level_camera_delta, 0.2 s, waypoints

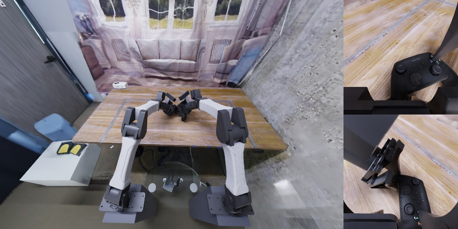R 85 580 568, -62 64 46, 61 2 79, 74. L 1 624 610, 63 63 46, 60 -2 -80, 41. Camera 638, 1 72 69, 100 -1 0

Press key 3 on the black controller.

R502477499504500501499 L499503499499500501459
